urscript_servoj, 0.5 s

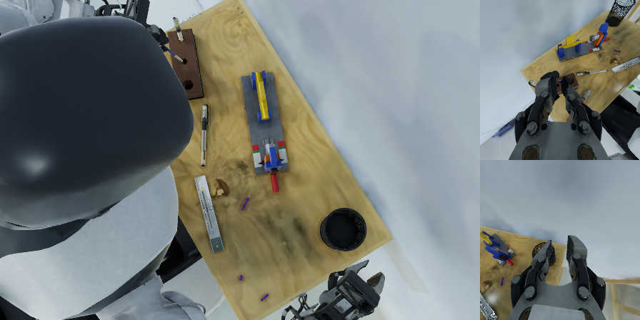R joints -120 -81 122 -126 -61 -34 22, 353 -341 233, 93 25 -28, 26 -97 -2, 28. L joints 143 -71 -112 -130 78 -39 -3, 235 253 187, 70 -53 -48, -62 -78 -5, 4. Camera 155 -197 1359, 8 14 -99, 86 -51 0
servoj([-2.0920, -1.4122, 2.1350, -2.1967, -1.0578, -0.5987, 0.3914]) # right
rq_move(197) # right
servoj([2.4957, -1.2306, -1.9523, -2.2623, 1.3630, -0.6860, -0.0506]) # left
rq_move(246) # left

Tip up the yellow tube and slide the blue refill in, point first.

servoj([-2.1095, -1.4003, 2.0740, -2.1283, -1.1543, -0.7536, 0.2020]) # right
rq_move(200) # right
servoj([2.1128, -0.8915, -1.6750, -2.0683, 1.2073, -0.8674, 0.0611]) # left
rq_move(255) # left
